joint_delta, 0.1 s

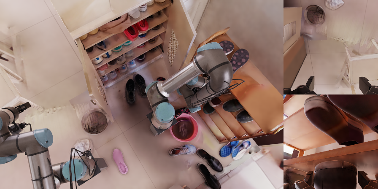R joints -11 -46 147 -248 -109 9, -48 -791 605, -47 -72 -51, 85 -53 -4, 86. L joints 71 -125 111 -103 -82 -15, 379 356 986, 47 -1 -88, 2 100 0, 87. Camera -148 -45 1979, 25 -16 -95, -53 -85 0

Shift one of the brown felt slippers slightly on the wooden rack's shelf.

R496498495505503498501 L500500500500500500501
